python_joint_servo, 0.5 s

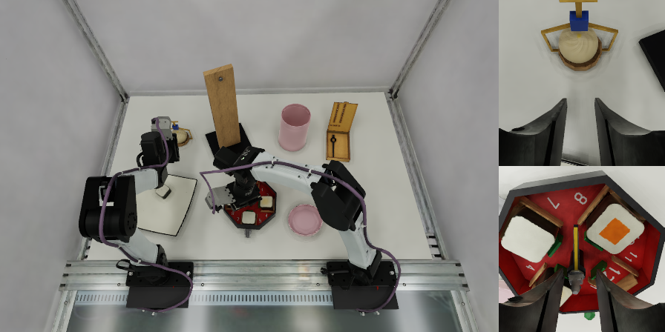R joints 56 119 94 -60 -12 -65, 224 34 73, -11 20 -97, 85 52 1, 31. L joints 1 94 39 25 0 1, 420 307 84, 87 -1 -50, -1 -100 1, 29. Camera -160 2 970, 49 3 -87, 0 -100 -3
right.servo_j([0.973, 2.073, 1.649, -1.053, -0.212, -1.137])
right.gripper.move(0.031)
left.servo_j([0.010, 1.642, 0.689, 0.444, 0.008, 0.018])
left.gripper.move(0.029)

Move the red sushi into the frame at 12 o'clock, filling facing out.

right.servo_j([0.968, 2.039, 1.769, -1.204, -0.221, -1.129])
right.gripper.move(0.032)
left.servo_j([0.010, 1.642, 0.689, 0.444, 0.006, 0.018])
left.gripper.move(0.028)
